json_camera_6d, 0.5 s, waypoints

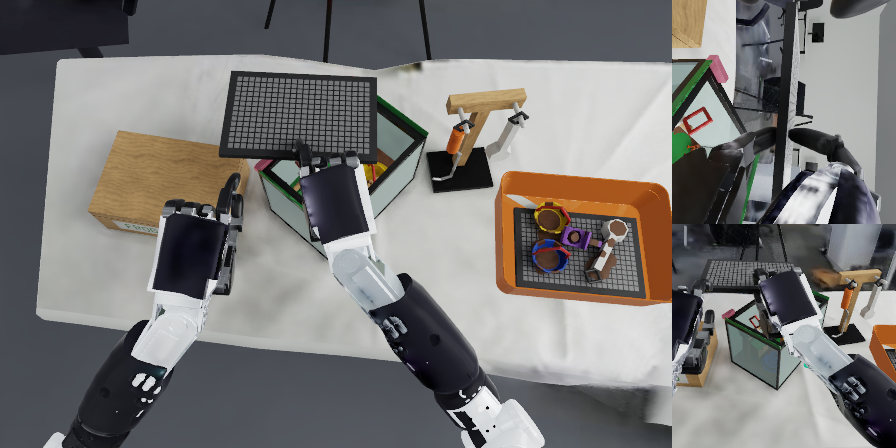R -43 -96 633, -33 -79 52, -4 -53 -84, 6, tips 20 8 146, 12 43 143, 0 30 93, -13 21 91, -33 33 92. L -115 -39 595, 50 -71 50, 7 -54 -84, 32, tips 19 11 148, 29 64 138, 28 31 78, 40 30 74, 52 31 72. Camera 770, 0 -37 -93
{"right": {"position": [-0.043, -0.096, 0.633], "rotation": [-0.944, 0.297, -0.143, -0.040, -0.534, -0.845], "gripper": 0.006, "thumb": [0.020, 0.008, 0.146], "index": [0.012, 0.043, 0.143], "middle": [0.000, 0.030, 0.093], "ring": [-0.013, 0.021, 0.091], "little": [-0.033, 0.033, 0.092]}, "left": {"position": [-0.115, -0.039, 0.595], "rotation": [-0.864, -0.453, 0.221, 0.072, -0.544, -0.836], "gripper": 0.032, "thumb": [0.019, 0.011, 0.148], "index": [0.029, 0.064, 0.138], "middle": [0.028, 0.031, 0.078], "ring": [0.040, 0.030, 0.074], "little": [0.052, 0.031, 0.072]}}

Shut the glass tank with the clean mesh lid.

{"right": {"position": [-0.043, -0.096, 0.633], "rotation": [-0.943, 0.298, -0.147, -0.039, -0.537, -0.843], "gripper": 0.000, "thumb": [0.020, 0.008, 0.147], "index": [0.012, 0.043, 0.143], "middle": [0.000, 0.030, 0.093], "ring": [-0.013, 0.021, 0.091], "little": [-0.033, 0.033, 0.092]}, "left": {"position": [-0.121, -0.034, 0.593], "rotation": [-0.864, -0.454, 0.219, 0.078, -0.551, -0.831], "gripper": 0.040, "thumb": [0.018, 0.012, 0.147], "index": [0.029, 0.063, 0.137], "middle": [0.028, 0.031, 0.078], "ring": [0.040, 0.030, 0.074], "little": [0.052, 0.031, 0.072]}}
